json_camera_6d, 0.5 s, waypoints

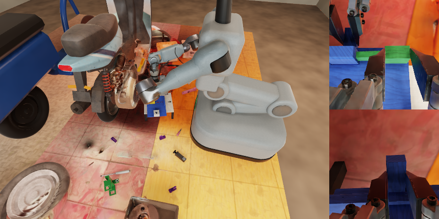R -86 -166 1494, 1 82 57, 100 -6 7, 18. L -23 -171 1439, -5 -5 100, 100 -8 5, 25. Camera 1126, 0 -65 -76
{"right": {"position": [-0.086, -0.166, 1.494], "rotation": [-0.086, -0.570, 0.817, 0.996, -0.057, 0.065], "gripper": 0.018}, "left": {"position": [-0.023, -0.171, 1.439], "rotation": [-0.074, -0.996, -0.051, 0.996, -0.076, 0.050], "gripper": 0.025}}

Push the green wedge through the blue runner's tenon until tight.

{"right": {"position": [-0.086, -0.167, 1.496], "rotation": [-0.087, -0.571, 0.816, 0.996, -0.058, 0.066], "gripper": 0.004}, "left": {"position": [-0.035, -0.170, 1.438], "rotation": [-0.066, -0.997, -0.042, 0.996, -0.068, 0.058], "gripper": 0.000}}
